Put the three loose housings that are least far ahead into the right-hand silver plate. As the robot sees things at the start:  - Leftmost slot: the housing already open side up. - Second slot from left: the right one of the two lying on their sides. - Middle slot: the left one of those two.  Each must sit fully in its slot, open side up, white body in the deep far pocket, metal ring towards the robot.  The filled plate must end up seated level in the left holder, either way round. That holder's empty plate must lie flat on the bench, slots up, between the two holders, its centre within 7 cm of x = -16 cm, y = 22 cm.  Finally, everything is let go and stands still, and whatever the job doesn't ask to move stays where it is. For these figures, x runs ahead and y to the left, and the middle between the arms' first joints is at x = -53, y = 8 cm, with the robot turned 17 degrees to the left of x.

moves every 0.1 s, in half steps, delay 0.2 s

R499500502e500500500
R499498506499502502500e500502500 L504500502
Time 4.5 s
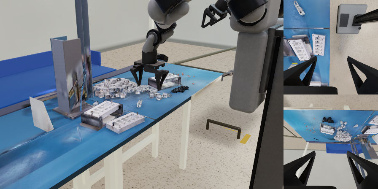C521 R575544584455583533442501418089e669537567 L506592502500600499582500442089e517504427

R499494515495504504500e497506501 L504500502
R498490529494508508500e496508503
R499486540492512511500e496512503
R497484544490512515500e495514502
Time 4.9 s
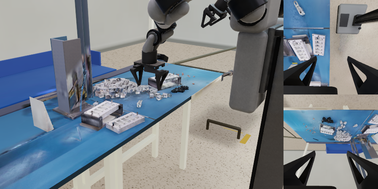C521 R575543586455583532440498420089e668538567 L506592502500600499582500442089e517504427

R497484548487512516500e492516502
R498484555486514518500e490520506
R499486561485516519500e487522507
R497488564481516522500e485524508
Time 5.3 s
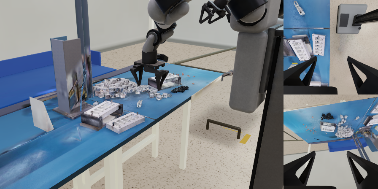C521 R575541596450581529434485426089e667541568 L506592502500600499582500442089e517504427

R495492568479516523500e479526509
R493496569479516523500e476526512
R486500568477516522500e470528513
R481510565474514523500e465528515
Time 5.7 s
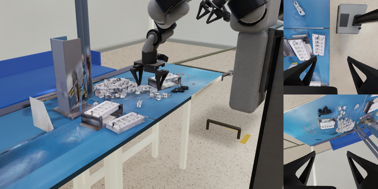C521 R575541608443578524430468436089e664545569 L506592502500600499582500442089e517504427

R474518561474512523500e462528516
R465522554473510522500e457528518
R452530547471506521500e448526520
R437534537471502521500e441524521
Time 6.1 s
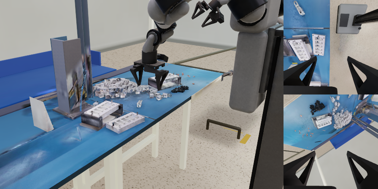C521 R570545621434574515430448451089e657551572 L506592502500600499582500442089e517504427

R425538521471498516500e437520521
R411538505472494514500e431514522
R398538491474490511500e427510522
R385540473474486506500e421504521
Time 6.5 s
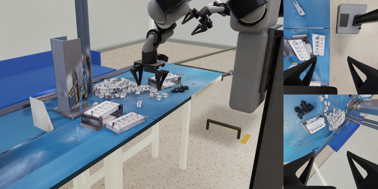C521 R558556627427568500436431466089e645555576 L506592502500600499582500442089e517504427

R375536454478482504500e418498522
R370530437480480503500e415490518
R372526420485476499500e415484516
R377524404489472494500e411478514
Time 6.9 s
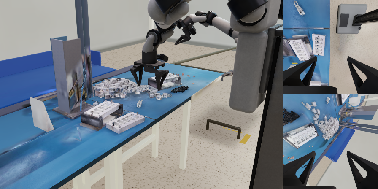C521 R535567620427565480440425473089e630556580 L506592502500600499582500442089e517504427

R381520391493468492500e411472509
R391518382498468490500e411466505
R406520375504466488500e418462501
R422522374508466486500e420456498
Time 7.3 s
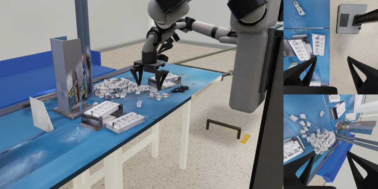C521 R511575599438568461441427467089e613552582 L506592502500600499582500442089e517504427

R438524383513466484500e424452493
R452526390519466485500e428450491
R468528399522466485500e434450487
R482532411525468484500e439450483
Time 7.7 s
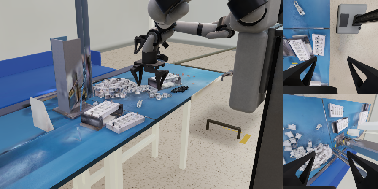C521 R496584571461579453443439445089e596542581 L506592502500600499582500442089e517504427

R490534429528470486500e446450482
R497532446530472487500e451450481
R504530463532474487500e457452479
R508528477531476489500e461454479
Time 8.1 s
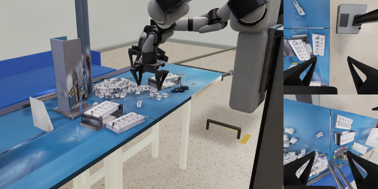C521 R496593556482591463451459423089e584533578 L506592502500600499582500442089e517504427

R508524489530480491500e467458478
R509520500530482491500e472462480
R507516508527484492500e475466480
R508512511523486494500e478470481
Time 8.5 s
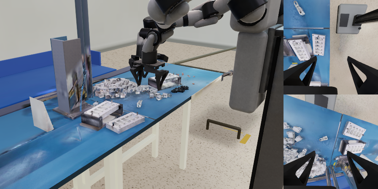C521 R498599553493598479460478411089e578526574 L506592502500600499582500442089e517504427

R508508511521486495500e485474485
R504504514518490496500e487480486
R502502510513494498500e491486491
R502502505507496499500e496492495
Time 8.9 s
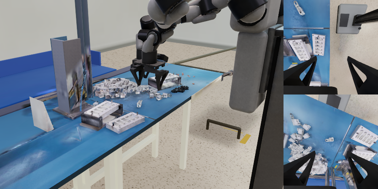C521 R500602556499600496468496405089e574520571 L506592502500600499582500442089e517504427

R501500503e497496496
hold
hold
hold
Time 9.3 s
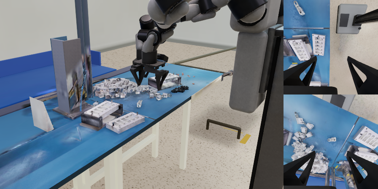C521 R500602556500600500470500405089e573519570 L506592502500600499582500442089e517504427

hold
R500512500500498500469
R500526500500498500469
R501544498500500500482
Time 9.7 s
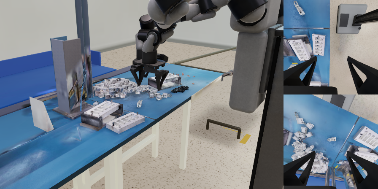C521 R500602557499600500470500405076e573520569 L506592502500600499582500442089e517504427

R502552492
R501548494
R498526495
R498520495
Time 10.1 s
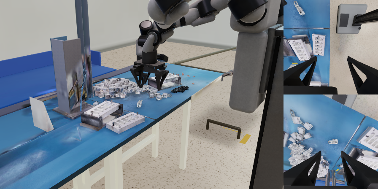C521 R501610557500600501470501404056e572523568 L506592502500600499582500442089e517504427

R496522495
R500526496
R501522494
R498516495
